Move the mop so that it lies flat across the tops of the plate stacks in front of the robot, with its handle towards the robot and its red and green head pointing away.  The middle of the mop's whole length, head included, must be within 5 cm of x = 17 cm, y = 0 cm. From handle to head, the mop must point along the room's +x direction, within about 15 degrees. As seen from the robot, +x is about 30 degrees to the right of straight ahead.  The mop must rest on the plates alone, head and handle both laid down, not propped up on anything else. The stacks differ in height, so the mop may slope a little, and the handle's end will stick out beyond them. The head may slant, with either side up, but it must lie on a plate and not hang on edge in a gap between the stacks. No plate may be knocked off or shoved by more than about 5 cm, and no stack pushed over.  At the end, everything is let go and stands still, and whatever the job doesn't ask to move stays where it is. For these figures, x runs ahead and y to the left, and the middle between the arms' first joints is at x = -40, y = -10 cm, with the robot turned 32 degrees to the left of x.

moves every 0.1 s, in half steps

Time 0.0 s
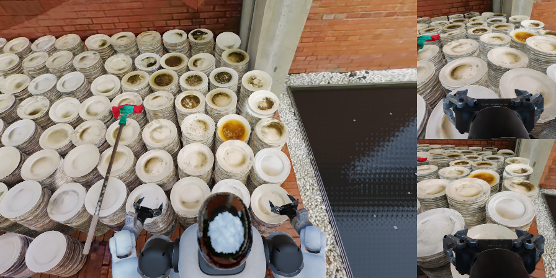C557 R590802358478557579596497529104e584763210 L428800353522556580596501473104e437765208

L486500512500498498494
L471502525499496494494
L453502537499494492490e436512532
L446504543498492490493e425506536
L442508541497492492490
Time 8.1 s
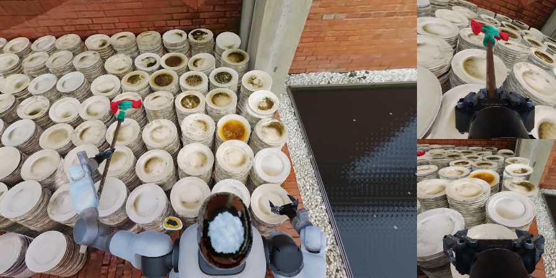C557 R590802358478557579596497529104e584763210 L351811436520556580594465500022e382753300

L519470503
L509482505
L505490503
L503490504
L503488504
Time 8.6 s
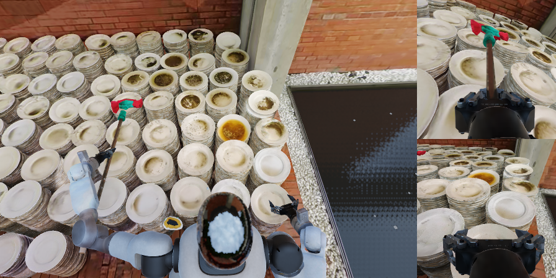C557 R590802358478557579596497529104e584763210 L353810436521556580594466500022e381753298

L503488506
L503488506
L503488506
L503488506
L503488506
L503488504
L503490504
L500494502
L500498500
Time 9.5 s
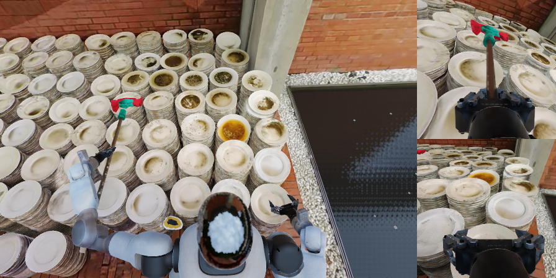C557 R590802358478557579596497529104e584763210 L353809437521555581594465499022e381753298

hold
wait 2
L516496498
L532490499
L557484499500502502490
L569482500500504502490
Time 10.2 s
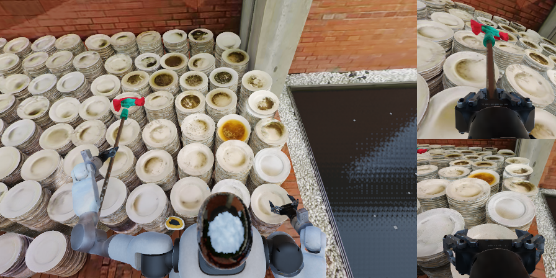C557 R590802358478557579596497529104e584763210 L360807437520555581594466500022e380753294

L577482498501508504490e488488472
L575482499501508504490e486482476
L574488497499510506490
L578492496499510506490
L578490496501512508490
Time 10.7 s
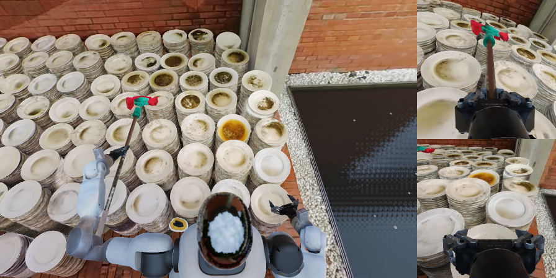C557 R590802358478557579596497529104e584763210 L378803436523556580595470493022e378751289

L575488499503512508490e491482491
L573490499503512508490e489480496
L572496497500514510490
L577496498501514508490
L575494501503514508490
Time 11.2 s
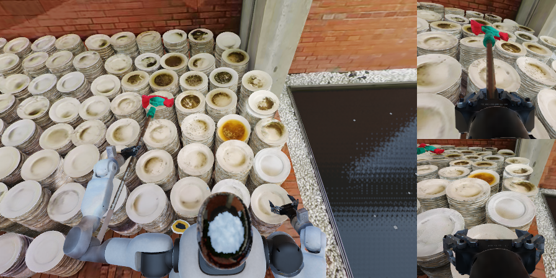C557 R590802358478557579596497529104e584763210 L396801436528556578596477482022e377749288

L577498498502514510490
L577500498502514510490e497488509
L577496500503514510490e496486511
L573496499502514510490
L573498499502514510490
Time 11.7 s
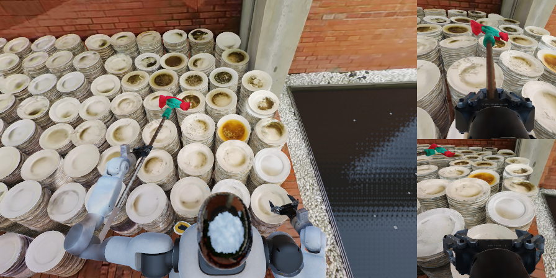C557 R590802358478557579596497529104e584763210 L414801435533558575594485471022e377748290

L575498501503514510490
L575498499503514508490
L575498499501512508490e503498520
L575498499501512508490e504496524
L577496498501512508490
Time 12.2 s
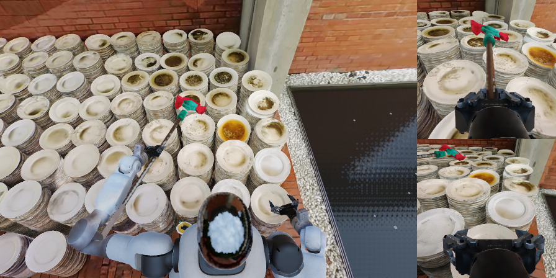C557 R590802358478557579596497529104e584763210 L432801435536559572591492460022e379749295

L575498499503510508490
L575498501503510508490
L575498499501510506490e508502529
L575496499501508504490e509498531
L573496501503506504490
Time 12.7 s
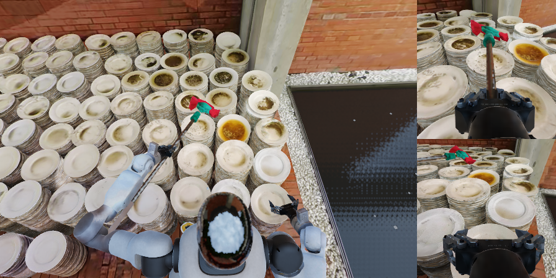C557 R590802358478557579596497529104e584763210 L450801435538561570589497454022e381751301

L577498498503506504490
L577498498
L575496499e515502534
L575496499e514496536
L575496499
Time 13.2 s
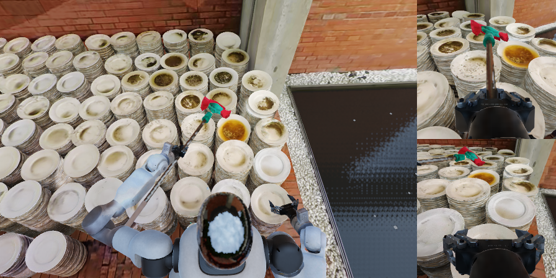C557 R590802358478557579596497529104e584763210 L468801434539561569588499452022e386754309

L577496498
L577496498
L575496499e524500541
L575496499e521492543
L573496499
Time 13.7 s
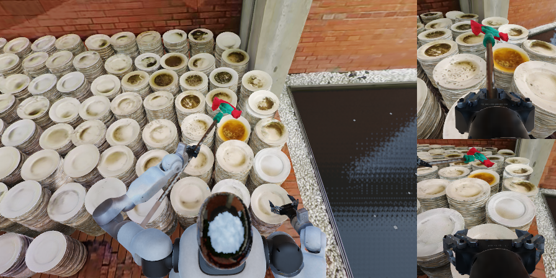C557 R590802358478557579596497529104e584763210 L486801434539561569588498452022e393757318

L575496499
L576498496
L575498499e533496546
L571498499e532486548
L565498504
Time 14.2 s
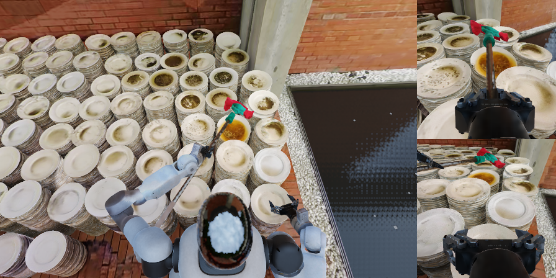C557 R590802358478557579596497529104e584763210 L505801433540560569587498451022e402759328

L565500504
L567502502
L565502504e541488544
L565502504e540478549
L564500506
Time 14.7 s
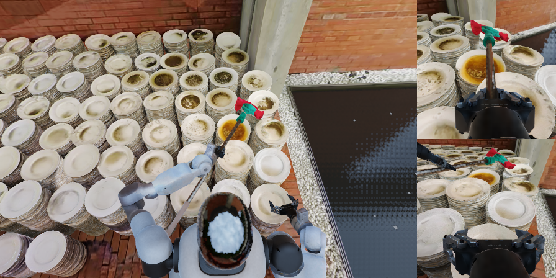C557 R590802358478557579596497529104e584763210 L523801433540560569587498451022e414759337

L567502504
L567502504
L565502504e551480541
L563502505e549472541
L562500509
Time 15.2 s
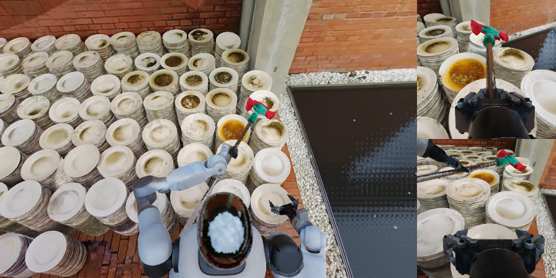C557 R590802358478557579596497529104e584763210 L541801432540561569587498451022e427758346

L564508506
L563514505
L555524506e554488522
L552530506e550484521
L540536508
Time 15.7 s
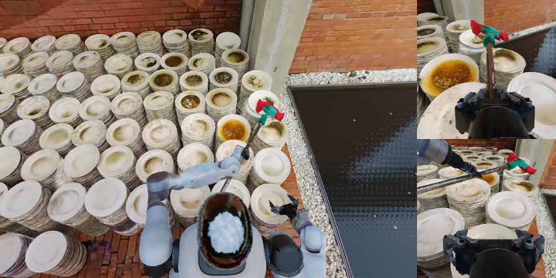C557 R590802358478557579596497529104e584763210 L557805432540560569587498451022e441757350

L535538507
L517528505
L511528504
L511526506e519496503
L514530502e521496505
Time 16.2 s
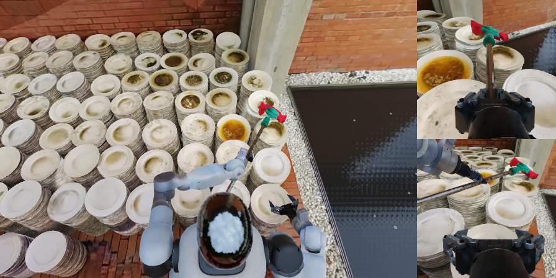C557 R590802358478557579596497529104e584763210 L563813432540561569587498451022e448758351

L511520504
L505514507
L503514506
L503516504
L503514504
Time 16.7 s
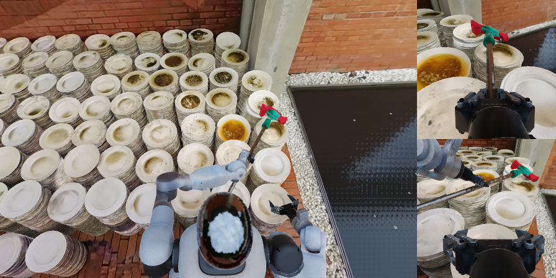C557 R590802358478557579596497529104e584763210 L565816432540561569587498451022e450759351

L503512504
L503514504
L503514504
L501508504
L499504504
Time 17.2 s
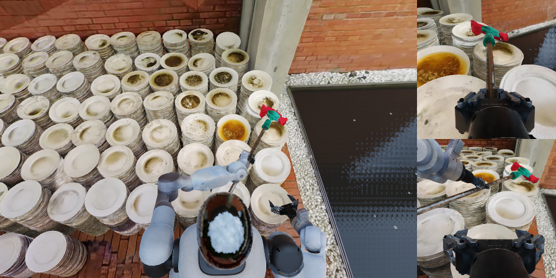C557 R590802358478557579596497529104e584763210 L566818432540561569587498451022e452759351

L498502502
L498502502
hold
hold
hold
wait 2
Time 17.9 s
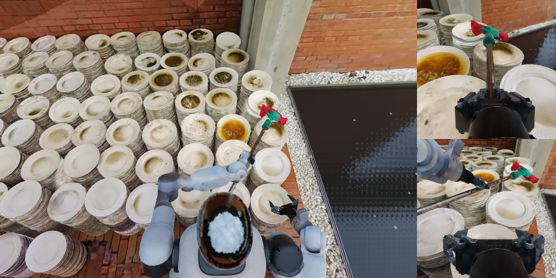C557 R590802358478557579596497529104e584763210 L566819432539560569587499451022e452759351

hold
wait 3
L500500500500500500527
L500500500500500500527
L500502500498500500523
L500502498498500500507
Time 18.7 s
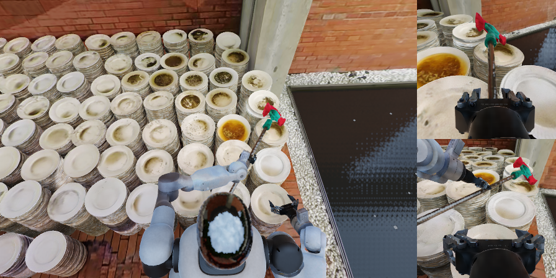C557 R590802358478557579596497529104e584763210 L566818433540560569587499452047e452759351

L498502500
L498504498
L498504498
L498504498
L495494497
